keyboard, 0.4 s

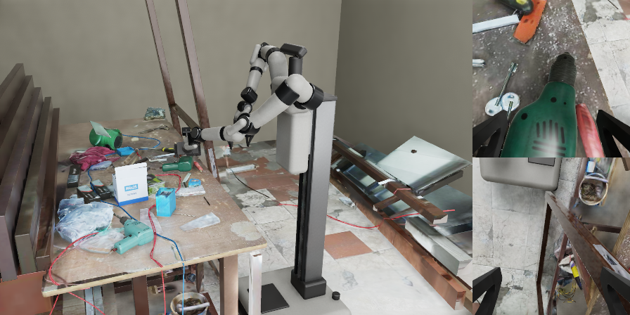R 16 685 2041, 1 100 1, -88 1 -47, 89. L -248 753 2109, -12 65 75, 99 -1 17, 82. Camera 820, 0 34 94, 100 0 0

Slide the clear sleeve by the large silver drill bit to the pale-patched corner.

L> a3 r55 s47
